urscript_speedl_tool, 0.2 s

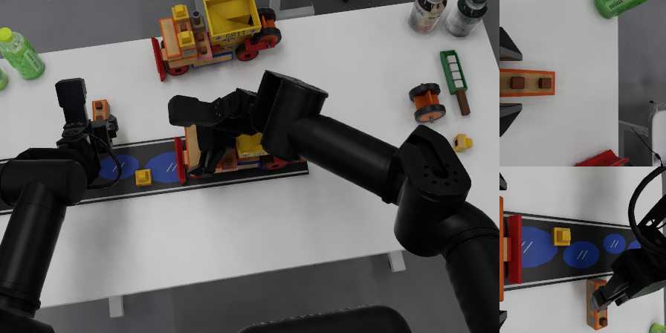R -126 1015 368, -64 77 -7, -13 -1 99, 105. L -321 1061 440, -9 76 64, 99 0 14, 45. Camera 1113, 0 95 31, 100 0 0

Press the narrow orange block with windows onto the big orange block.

speedl(in_tool([0.004, -0.006, -0.048, 0.00, 0.00, 0.00]), a=5) # right
rq_move(3) # right
speedl(in_tool([0.000, 0.002, 0.053, 0.00, 0.00, 0.00]), a=5) # left
rq_move(147) # left
